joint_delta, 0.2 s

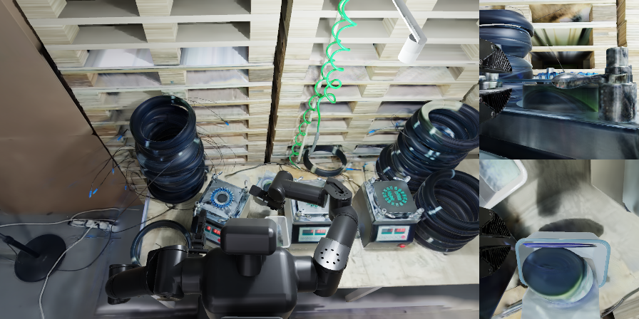R joints -74 -32 96 -94 -85 72 -39, 469 -175 153, 38 -17 -91, 79 -45 42, 9. L joints -5 55 -78 -128 -34 69 47, 360 193 266, 100 -8 -1, -1 0 -100, 18. Camera -197 29 1518, 57 -1 -82, -1 -100 0

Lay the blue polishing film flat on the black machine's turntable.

R502507512518528485527499 L500500500500500500500499
